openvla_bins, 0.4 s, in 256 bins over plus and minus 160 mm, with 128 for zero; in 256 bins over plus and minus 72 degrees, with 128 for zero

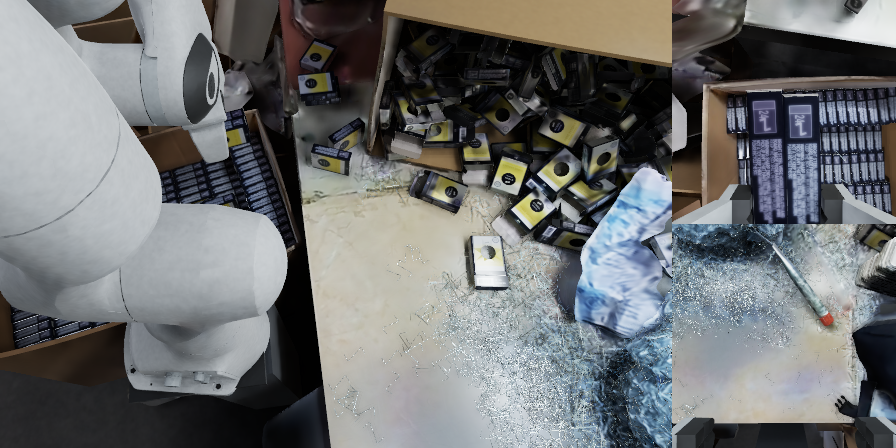R 194 346 346, -4 42 91, 14 90 -41, 78. L -212 -168 797, -2 39 92, 29 88 -37, 34. Camera 749, 0 -41 -91

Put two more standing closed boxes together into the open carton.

128 128 128 128 128 128 255 81 166 175 126 127 126 106
